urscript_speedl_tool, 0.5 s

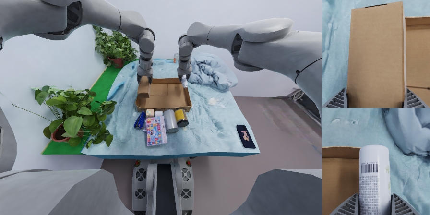R 199 496 666, 22 91 35, 97 -22 -3, 44. L -128 474 598, -19 94 27, 98 19 3, 79. Base. Head 0 54. Camera 647, 1 80 59, 100 -1 0

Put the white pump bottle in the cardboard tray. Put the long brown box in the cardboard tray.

speedl(in_tool([-0.048, -0.030, 0.148, -0.01, 0.02, 0.01]), a=5) # right
rq_move(173) # right
speedl(in_tool([-0.047, 0.026, 0.161, 0.13, 0.00, 0.03]), a=5) # left
rq_move(97) # left
set_base([0.000, 0.000, 0.000])
set_head([0.00, 0.00])
